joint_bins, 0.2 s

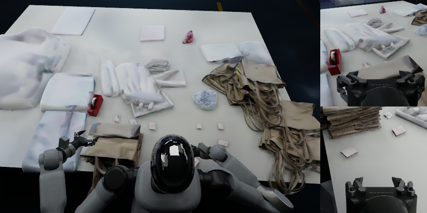R joints -96 26 25 134 23 -38 -33, 265 -131 115, 26 58 -77, 91 -42 -1, 73. L joints 142 -54 -114 -121 -52 34 53, 295 467 320, 76 -30 -58, -37 -93 0, 102. Camera -155 41 1343, 55 1 -84, 3 -100 2

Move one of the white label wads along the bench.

156 127 97 127 124 124 129 183 128 128 128 128 128 128 128 255
